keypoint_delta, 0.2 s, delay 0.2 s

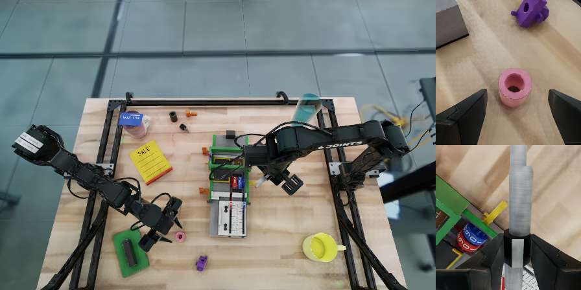R 161 779 248, -2 100 -2, 66 0 -76, 20. L -155 892 79, 59 71 -38, -54 0 -84, 50. Camera 937, -1 91 42, 100 1 0

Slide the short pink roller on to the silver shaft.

R500500500513500485487500515 L506507497503500504497500497
